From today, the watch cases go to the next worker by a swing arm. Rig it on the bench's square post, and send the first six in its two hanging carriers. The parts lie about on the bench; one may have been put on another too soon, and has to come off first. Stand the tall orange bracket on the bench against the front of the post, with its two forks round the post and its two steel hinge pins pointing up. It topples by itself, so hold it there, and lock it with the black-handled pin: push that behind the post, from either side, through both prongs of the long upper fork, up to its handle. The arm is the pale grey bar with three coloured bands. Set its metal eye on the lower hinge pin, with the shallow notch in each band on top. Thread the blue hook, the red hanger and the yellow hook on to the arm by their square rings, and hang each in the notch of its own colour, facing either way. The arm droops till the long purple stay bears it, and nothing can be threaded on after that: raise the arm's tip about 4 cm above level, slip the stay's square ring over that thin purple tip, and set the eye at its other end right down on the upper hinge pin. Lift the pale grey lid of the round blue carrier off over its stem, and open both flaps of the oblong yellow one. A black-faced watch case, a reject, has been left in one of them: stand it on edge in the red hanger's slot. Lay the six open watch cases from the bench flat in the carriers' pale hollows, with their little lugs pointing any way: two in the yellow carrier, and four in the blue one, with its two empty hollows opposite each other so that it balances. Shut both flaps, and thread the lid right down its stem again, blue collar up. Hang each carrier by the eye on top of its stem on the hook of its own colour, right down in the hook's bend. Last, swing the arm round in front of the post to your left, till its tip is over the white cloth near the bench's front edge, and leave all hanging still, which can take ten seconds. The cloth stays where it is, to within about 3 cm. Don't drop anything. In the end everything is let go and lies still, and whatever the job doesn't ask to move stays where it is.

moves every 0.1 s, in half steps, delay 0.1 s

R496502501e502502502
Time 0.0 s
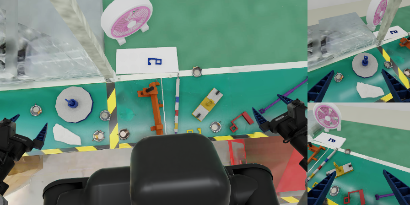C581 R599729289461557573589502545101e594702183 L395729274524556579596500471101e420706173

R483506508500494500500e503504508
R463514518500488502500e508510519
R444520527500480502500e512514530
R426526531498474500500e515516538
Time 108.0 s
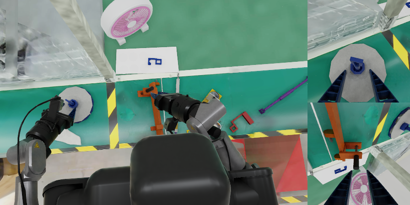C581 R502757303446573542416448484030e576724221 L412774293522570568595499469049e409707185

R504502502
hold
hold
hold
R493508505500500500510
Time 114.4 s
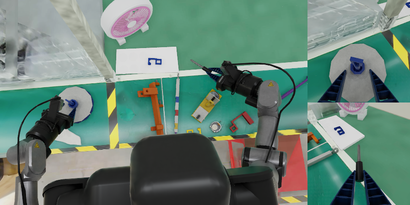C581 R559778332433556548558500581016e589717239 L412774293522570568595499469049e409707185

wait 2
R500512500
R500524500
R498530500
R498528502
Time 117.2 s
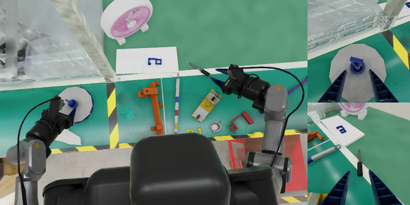C581 R564775328433556548557498582040e593716235 L412774293522570568595499469049e409707185

R432476513526456473500e509488527
R414472511532444468500e510484534
R397474499539434465500e511482538
R391474486543426461500e513478540
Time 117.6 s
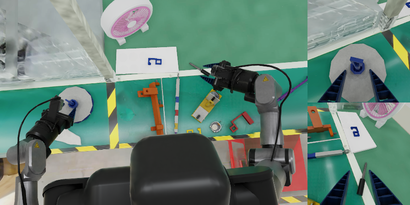C581 R549771330430562536523472593040e594713240 L412774293522570568595499469049e409707185

R387482468543420461500e513476540
R389486452545416463500e513472542
R398494433545414465500e513472538
R412502416542416469500e516470534
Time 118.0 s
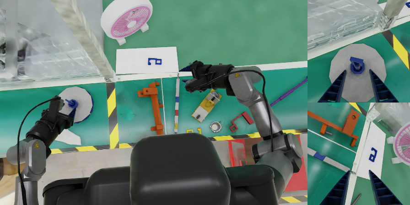C581 R527767322433572518460445574040e597709248 L412774293522570568595499469049e409707185

R429510406539418475500e516470530
R446516400535422478500e515470528
R464518401529430481500e513472524
R477516408522438487500e511474522
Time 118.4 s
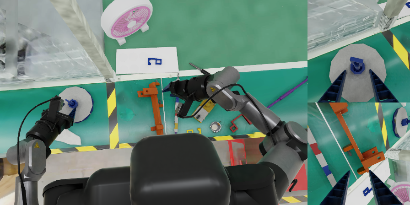C581 R513770303441581502422442521040e600703254 L412774293522570568595499469049e409707185

R490514422515450490500e510478517
R497512443511464493500e507484511
R500508466506480497500e505490507
R502504488502492498500e502496502
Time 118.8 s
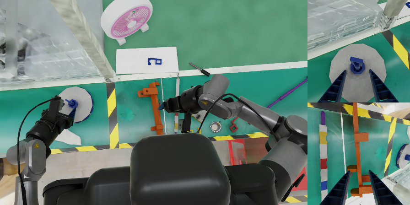C581 R510772288446584492417446489040e601699257 L412774293522570568595499469049e409707185

hold
hold
hold
hold
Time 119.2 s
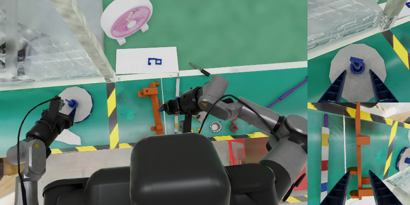C581 R511773288447584492417446487040e601699257 L412774293522570568595499469049e409707185

R494510499500500498493
R488520498500500498493
R485524494
R484526496
R488518497
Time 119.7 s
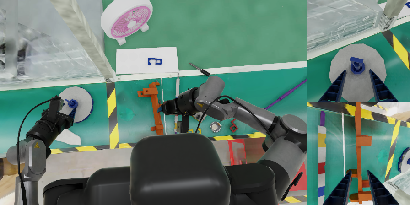C581 R508776287448585492416447487033e599701257 L412774293522570568595499469049e409707185

R490518497
R488522498
R484526496
R484526496
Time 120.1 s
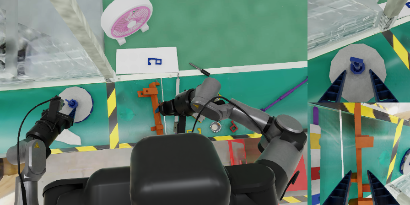C581 R506780287448585492416447487033e596703257 L412774293522570568595499469049e409707185

R490518497
R496508498500500500467
R500504498500500500467
R500502498500500500482
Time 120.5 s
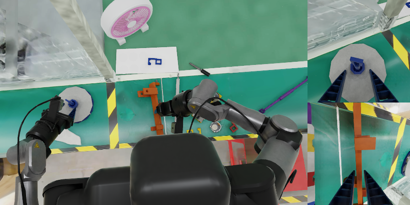C581 R504783287448585492416447487015e594705257 L412774293522570568595499469049e409707185

R500502498500500500491
R500502498500500500490
R500502498500500500490
R500468498
R500432498
R497410506
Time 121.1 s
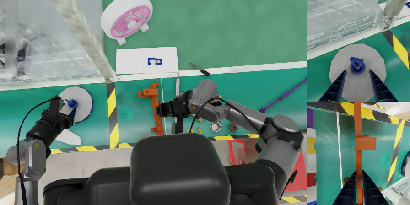C581 R504777286448585491416448488010e596703258 L412774293522570568595499469049e409707185

R497408508
R497444506
R497478508
R502496502
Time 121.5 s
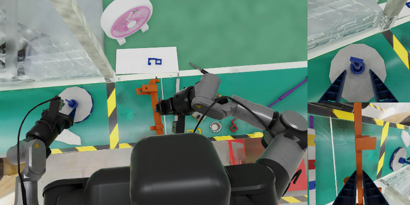C581 R504766286448585492416447487010e598699260 L412774293522570568595499469049e409707185

R500496502
R500496502
R500496502
R500496502
R500496502
R500496502
R500496502
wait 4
R483496490495504505490e497508496
R444482463479512522490e489528478
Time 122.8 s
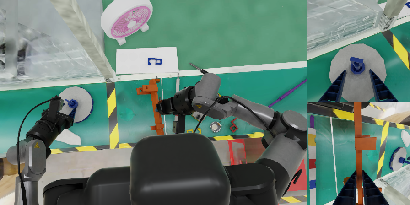C581 R504766286447585492416447488011e598700259 L412774293522570568595499469049e409707185

R394458430460524543490e478554455
R365430420442540557490e468572431
R359396432425552567490e457578408
R374366464416560574490e448578389
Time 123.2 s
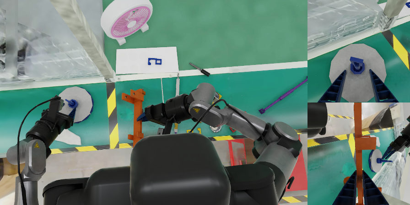C581 R482754274421558483439425525011e593710250 L412774293522570568595499469049e409707185

R408358510410566573490e441568376
R453370552408568571490e438552371
R496396582415566564490e437534377
R527432588426558555490e443520394
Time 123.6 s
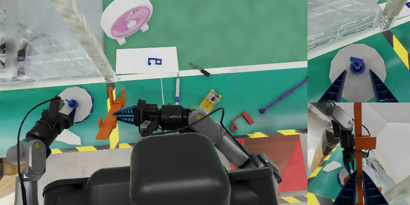C581 R466723282401500513512453588011e581722225 L412774293522570568595499469049e409707185

R541460576444544543490e454508418
R532486546465526524490e470502450
R514498518487512508490e487500478
hold
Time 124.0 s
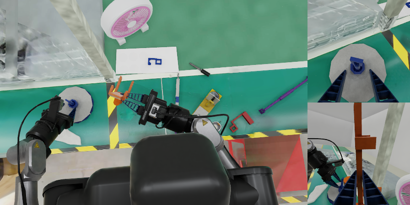C581 R472718293408488536538482591010e575724212 L412774293522570568595499469049e409707185

R497498496
R495496495
R495496495
R497498496
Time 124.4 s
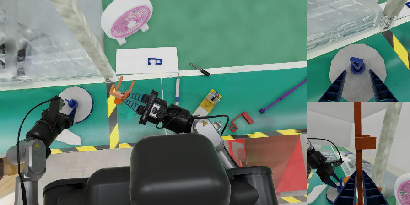C581 R472718293408487537539482590010e574724212 L412774293522570568595499469049e409707185

R496498498
R496498498
R496498498
R497498496
R497498496
R496498498
R496498498
R496498498
R496498498
R497498496
R497498496
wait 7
L506500497501500496500e500500500
L527502491498502488500e504500497
L553504481497502475500e507502493
L576502475497502463500e511504489
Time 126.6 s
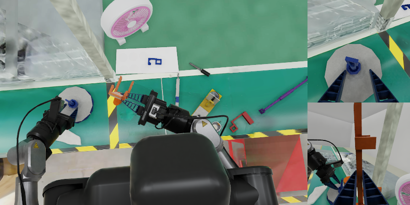C581 R472718292408487537539482591011e574724211 L416774292528569567595493468049e410707184

L586496471496500455500e516504488
L586484473498500453500e516504486
L580478476500500456500e516502486
L565474482499498462500e514502488
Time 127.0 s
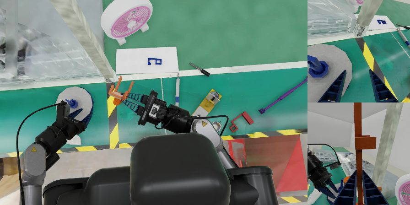C581 R472718292408487537539482591011e574724211 L433771287548557566587464468049e412707182

L548476486500498470500e511502491
L529484492500498482500e507502495
L513496496501500492500e502500498
L504500499
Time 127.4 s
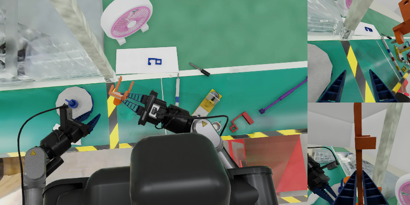C581 R472718292408487537539482591011e574724211 L441767284557548567580449468049e414708180

hold
hold
hold
L508498501500500498500e500500500
L522492501501500490500e504502499
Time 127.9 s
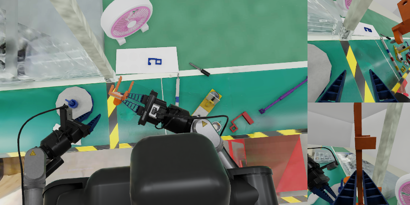C581 R472718292408487537539482591011e574724211 L442767284558547567579448468049e415708180

L542484501505498480500e510506497
L559476499506498472500e517508496
L569470499504496466500e521510495
L572462501507494461500e525512493
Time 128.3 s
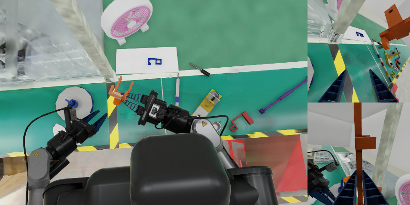C581 R472718292408487537539482591011e574724211 L453762285564533569569435467049e417709179

L574456503508490455500e529512494
L568452505506488452500e531512494
L560452508504486452500e533512492
L547454510502482452500e533512492
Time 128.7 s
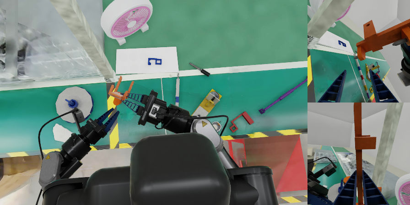C581 R472718292408487537539482591011e574724211 L465752286566509575549419467049e422711179

L537460511500480454500e533510492
L529468510498480455500e533510494
L523476509497480459500e531508494
L515484508494480465500e529506496
